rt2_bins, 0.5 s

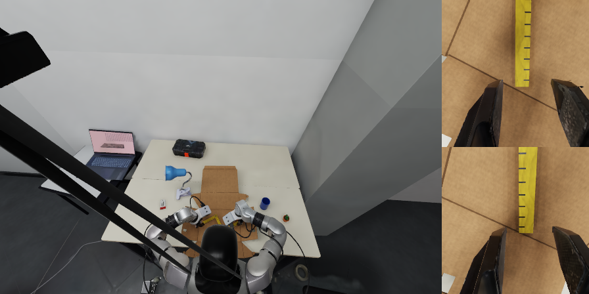R 278 -87 49, -6 8 -99, 86 50 -1, 40. L 265 114 50, 16 -29 -94, -86 -52 1, 41. Camera -79 -15 1034, 69 4 -72, 5 -100 0

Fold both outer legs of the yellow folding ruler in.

0 128 128 112 128 128 128 132 128 127 113 128 127 128 129
